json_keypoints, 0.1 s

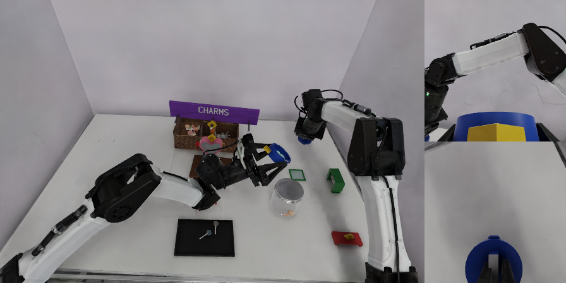R 582 -392 65, 45 -19 -87, -40 -92 -1, 8. L 311 -192 221, 16 -90 41, -99 -16 3, 68. Camera -163 -11 691, 75 0 -67, 2 -100 2
{"right": {"points": [527.9, -369.4, 169.1, 587.9, -379.0, 64.7, 576.8, -404.4, 64.4]}, "left": {"points": [291.6, -84.5, 171.2, 267.5, -199.1, 222.3, 354.2, -184.9, 219.6]}}

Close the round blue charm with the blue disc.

{"right": {"points": [507.3, -362.6, 181.5, 568.2, -370.9, 78.0, 560.8, -389.5, 77.1]}, "left": {"points": [300.9, -87.5, 163.7, 277.6, -200.3, 214.1, 351.7, -188.9, 218.0]}}
